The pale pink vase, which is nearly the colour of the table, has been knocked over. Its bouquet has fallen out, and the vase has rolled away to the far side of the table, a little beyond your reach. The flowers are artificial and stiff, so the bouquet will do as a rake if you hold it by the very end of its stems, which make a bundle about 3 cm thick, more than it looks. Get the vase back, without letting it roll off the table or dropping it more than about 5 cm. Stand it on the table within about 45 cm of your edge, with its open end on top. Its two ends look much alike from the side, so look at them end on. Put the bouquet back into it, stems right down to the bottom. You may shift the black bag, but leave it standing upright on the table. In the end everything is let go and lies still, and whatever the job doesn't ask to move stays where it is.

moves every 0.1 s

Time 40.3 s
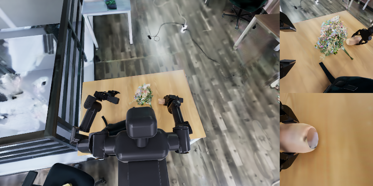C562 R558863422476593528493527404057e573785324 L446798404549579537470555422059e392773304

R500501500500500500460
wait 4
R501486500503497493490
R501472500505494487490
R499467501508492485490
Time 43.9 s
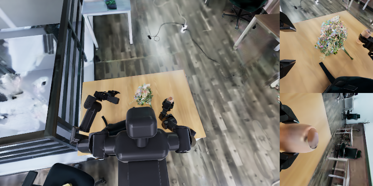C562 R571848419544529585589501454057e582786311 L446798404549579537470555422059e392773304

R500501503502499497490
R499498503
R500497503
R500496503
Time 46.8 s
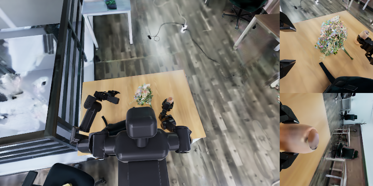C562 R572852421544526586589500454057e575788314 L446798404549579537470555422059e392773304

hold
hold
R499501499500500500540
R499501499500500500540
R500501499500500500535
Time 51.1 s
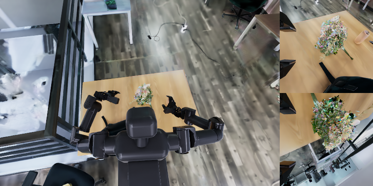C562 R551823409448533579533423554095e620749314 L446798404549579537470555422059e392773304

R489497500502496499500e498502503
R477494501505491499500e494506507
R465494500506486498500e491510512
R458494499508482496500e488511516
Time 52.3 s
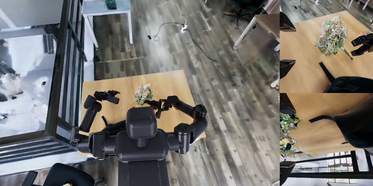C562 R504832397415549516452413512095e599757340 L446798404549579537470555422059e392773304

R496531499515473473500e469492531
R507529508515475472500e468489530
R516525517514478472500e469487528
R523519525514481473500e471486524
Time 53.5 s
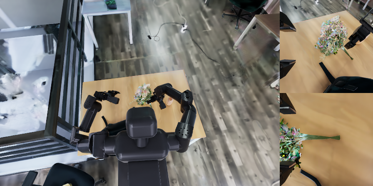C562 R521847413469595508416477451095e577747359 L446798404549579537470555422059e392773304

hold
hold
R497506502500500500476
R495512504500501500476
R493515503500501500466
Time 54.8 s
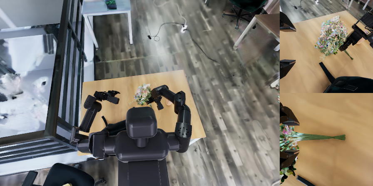C562 R517857415470595509415478452054e567752360 L446798404549579537470555422059e392773304

R499504499
R499505500
R498506500
R498506500
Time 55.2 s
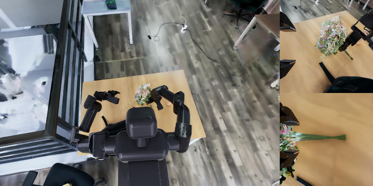C562 R517858415470595509415478452054e565753360 L446798404549579537470555422059e392773304

R499505499
R499504499500500500460
R500502499500500500460
R500501499500500500460
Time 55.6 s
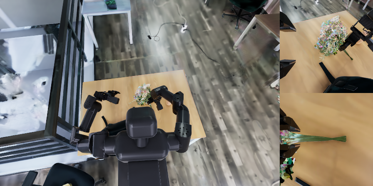C562 R517859415470595509415478452024e564753359 L446798404549579537470555422059e392773304

R500501499500500500475
R499501499500500500479
R500500499500500500479
R500500499500500500479
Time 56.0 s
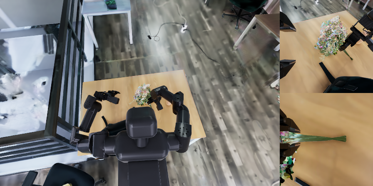C562 R517859415470595509415478452022e564753359 L446798404549579537470555422059e392773304

hold
hold
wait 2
R500481500
R500461500
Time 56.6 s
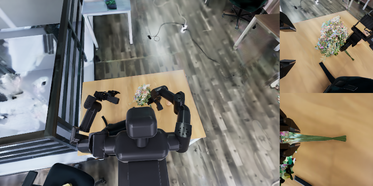C562 R517856413471595508415478453022e567752359 L446798404549579537470555422059e392773304

R499448505
R497446506
R498448505
R498448505
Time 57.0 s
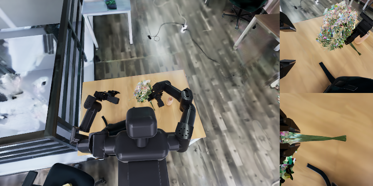C562 R517836414471595508415478453022e576744361 L446798404549579537470555422059e392773304

R499448505
R498447504
R499467505
R499486505
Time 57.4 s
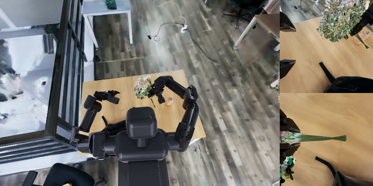C562 R517821415470595509415478452022e581738361 L446798404549579537470555422059e392773304

R500498501
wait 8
R498501501500500501490e500502499
R493505503501501504490e502507497
R487510504502504509490e505516493
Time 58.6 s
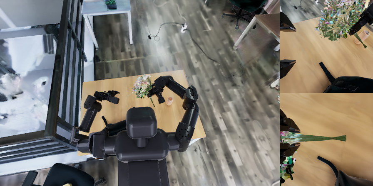C562 R515821417466594511415475453022e581740360 L446798404549579537470555422059e392773304

R483515505503506513490e509525488
R482517508505507516490e511531483
R483516512507508518490e513535479
R489513516509510519490e515538473
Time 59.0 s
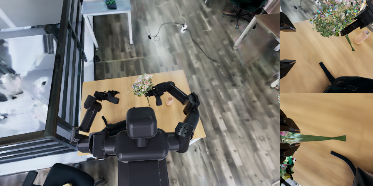C562 R508826423448582526418462458022e586751353 L446798404549579537470555422059e392773304

R500510520511512519490e517539467
R513505522514513519490e520538461
R528501522516513518490e522535456
R543497520519513515490e522531452
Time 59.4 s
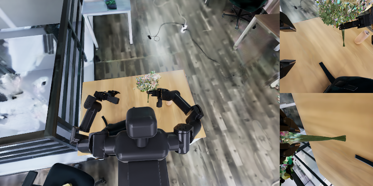C562 R515825434437557553422451460022e593765338 L446798404549579537470555422059e392773304

R556492516521512510490e523526450
R565487507522510506490e523520448
R570481500524508503490e523514448
R570479491524505499490e522508449
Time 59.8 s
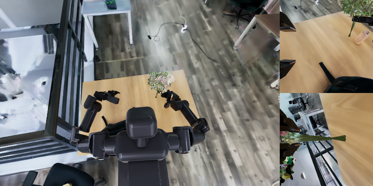C562 R541816437442530576420462454022e601772318 L446798404549579537470555422059e392773304

R565478482522503495490e520502452
R556476477520500492490e519498456
R546477473518498490490e516495461
R536479474515497490490e514493467
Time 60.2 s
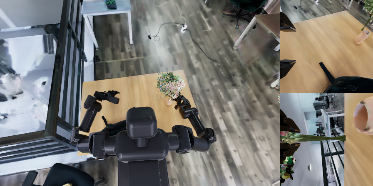C562 R561806428443514581418487445022e608771302 L446798404549579537470555422059e392773304

R526484476512496492490e511493474
R517489481509497494490e508494481
R510495487505498496490e505496488
R503499493e502498494
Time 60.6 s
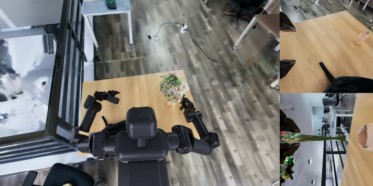C562 R567801422441510580419500441022e610769296 L446798404549579537470555422059e392773304

R501500498
hold
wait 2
R500503499
R500505499
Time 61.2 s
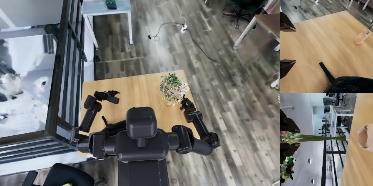C562 R567801421441510580420500441022e610769295 L446798404549579537470555422059e392773304

R501507499
R501507500
R501506500
R500506500
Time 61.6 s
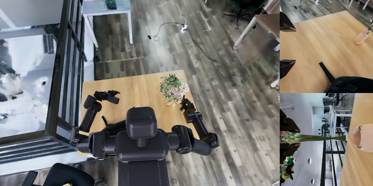C562 R568804421441510580420500441022e609770295 L446798404549579537470555422059e392773304

R500506500
R500506500
R500506500
R500506500
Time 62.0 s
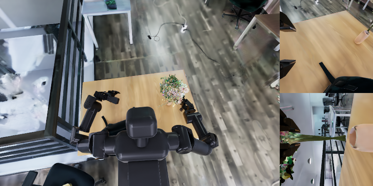C562 R568806421441510580420500441022e608771296 L446798404549579537470555422059e392773304

R500506500
R500506500
R500506500
R500507500499500499490
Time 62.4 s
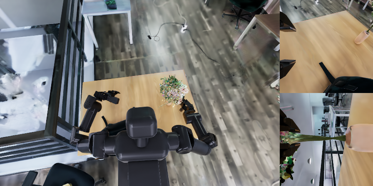C562 R568808421441510580420500441022e607772296 L446798404549579537470555422059e392773304

R500507500
R501506500
R501506500
R500506500
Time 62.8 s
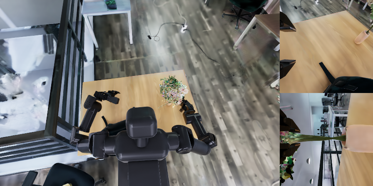C562 R568810421441511580420501441022e607772296 L446798404549579537470555422059e392773304

R500507500
R500506500
R500506500
R500506500
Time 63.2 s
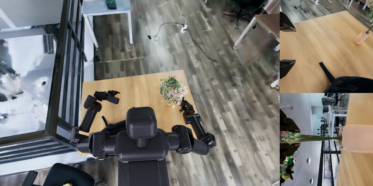C562 R568812421441511580420501441022e606773297 L446798404549579537470555422059e392773304

R500507500
R500507500
R500506500
R500506500
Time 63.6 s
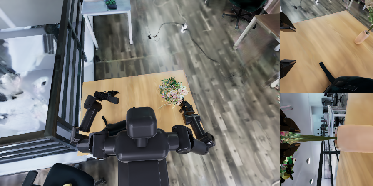C562 R568814421441511580420501441022e605774297 L446798404549579537470555422059e392773304

R500507500
R500507500
R499507500
R499507500
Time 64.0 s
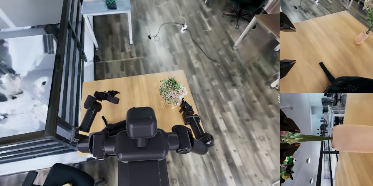C562 R568816421441511580420501441022e603775298 L446798404549579537470555422059e392773304

R500507500
R500507500
R500507500
R499507500
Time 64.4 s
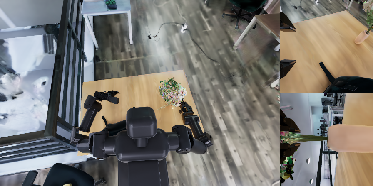C562 R568819421441511580420501441022e602776298 L446798404549579537470555422059e392773304

R500507500
R500507500
R500507500
R499507500
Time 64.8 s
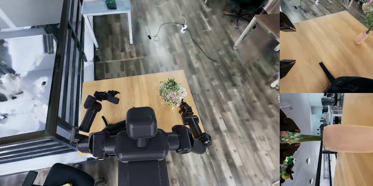C562 R568821421441511580420501441022e601777299 L446798404549579537470555422059e392773304

R499507500
R500506500
R500506500
R500506500
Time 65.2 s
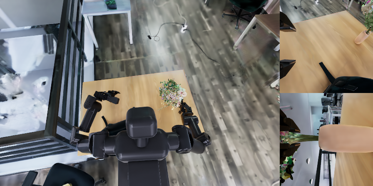C562 R568823421441511580420501441022e600778300 L446798404549579537470555422059e392773304

R499507500
R499507500
R499507500
R500507500
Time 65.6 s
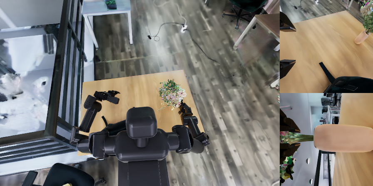C562 R568825421441511580420501441022e598779301 L446798404549579537470555422059e392773304

R500507500
R500507500
R499506500
R499506500
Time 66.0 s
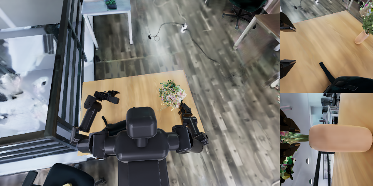C562 R568827421441511580419501441022e597780302 L446798404549579537470555422059e392773304

R499507500
R500507500
R500507500
R500507500
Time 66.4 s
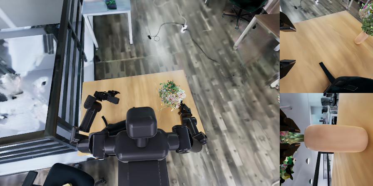C562 R568829421441511580420501441022e595781303 L446798404549579537470555422059e392773304

R499507500
R499507500
R499507500
R500507500
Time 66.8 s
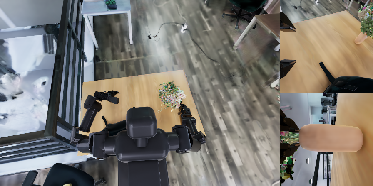C562 R568832421441511580420501441022e594782304 L446798404549579537470555422059e392773304

R499506500
R499505500
R499504500
R500502500
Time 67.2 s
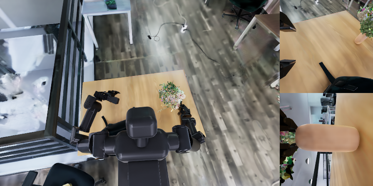C562 R568833421441511580419500441022e593782305 L446798404549579537470555422059e392773304

hold
hold
hold
R499501500500500500540
R499500500500500500540
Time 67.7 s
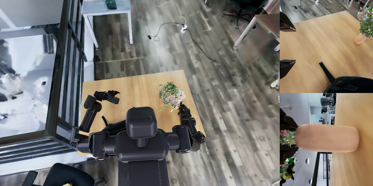C562 R568833421441511580419500441037e593782305 L446798404549579537470555422059e392773304

R499500500500500500540
R500500500500500500540
R500501500500500500530
R500501500500500500518
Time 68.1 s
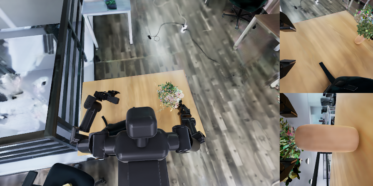C562 R568833421441511580419500441087e592782305 L446798404549579537470555422059e392773304

R499500500500500500506
hold
hold
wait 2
R501503499
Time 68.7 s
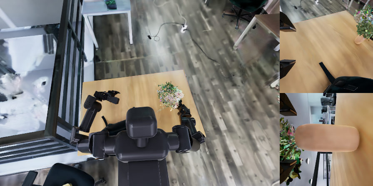C562 R568833421441511580419501441090e592782306 L446798404549579537470555422059e392773304

R502504498
R502505498
R502504498
R501505498
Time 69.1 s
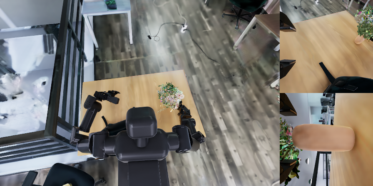C562 R569835420441511580419501441090e592783306 L446798404549579537470555422059e392773304

R501504499
R501502500
hold
hold
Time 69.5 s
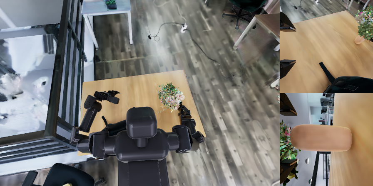C562 R569836420441511580419500441090e591783306 L446798404549579537470555422059e392773304

hold
R506501492e503500494
R522503473500500501500e511497481
R541505451e520493465
R551505439e525489457
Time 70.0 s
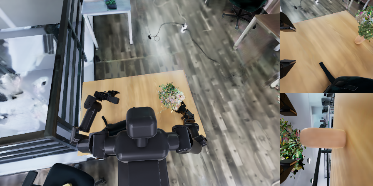C562 R579836407441509580420500440090e595781299 L446798404549579537470555422059e392773304

R545502442e523486460
R530500459499500498500e516488472
R512500481e507494486
R503499496
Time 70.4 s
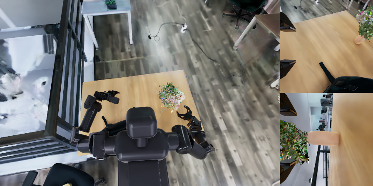C562 R588836394441511580420501441090e600778289 L446798404549579537470555422059e392773304

hold
hold
hold
hold
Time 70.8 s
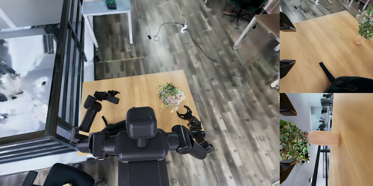C562 R588836394441511580420501440090e600778289 L446798404549579537470555422059e392773304

hold
hold
hold
hold
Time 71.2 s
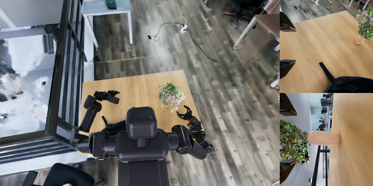C562 R588836394441511580420501440090e600778289 L446798404549579537470555422059e392773304

hold
hold
hold
hold
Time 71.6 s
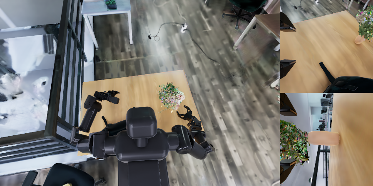C562 R588836394441511580420501440090e600778289 L446798404549579537470555422059e392773304

done
